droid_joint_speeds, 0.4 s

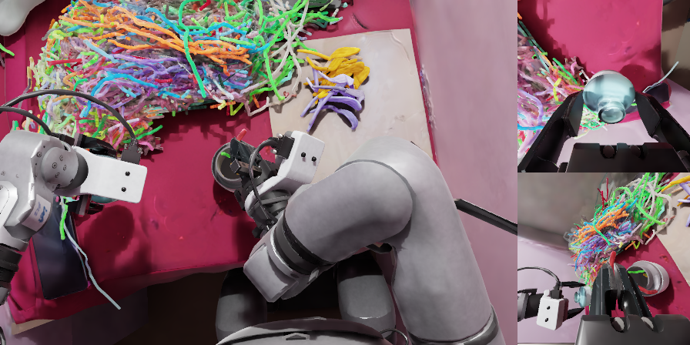R joints -126 -10 106 -31 -83 -72 64, 271 50 179, 81 37 -46, -18 -59 -78, 4. L joints -101 92 -101 -7 -11 5 -73, 253 257 133, -1 1 -100, -96 29 1, 67. Camera 156 -17 718, 14 8 -99, -10 -99 -10

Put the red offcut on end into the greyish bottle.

[-0.02, 0.17, 0.24, 0.08, -0.16, 0.06, 0.17, 0.99, 0.00, 0.00, 0.00, 0.00, 0.00, 0.00, 0.00, 0.31]
